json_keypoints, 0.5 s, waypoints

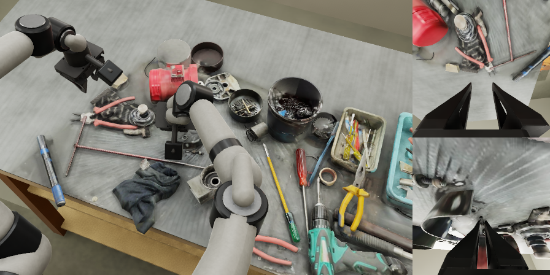R 543 84 14, 32 10 -94, -28 96 0, 10. L 505 304 137, -1 0 -100, -98 18 1, 41. Camera 4 -191 947, 48 18 -86, 35 -94 0
{"right": {"points": [504.2, 72.5, 127.2, 546.7, 69.8, 14.0, 538.5, 98.1, 14.1]}, "left": {"points": [506.0, 303.9, 256.6, 475.3, 309.2, 136.8, 535.2, 298.4, 136.4]}}

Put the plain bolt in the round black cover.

{"right": {"points": [498.7, 70.1, 161.9, 539.9, 72.2, 48.7, 534.3, 91.4, 48.8]}, "left": {"points": [505.9, 304.0, 256.5, 474.5, 309.5, 136.7, 535.8, 298.4, 136.3]}}
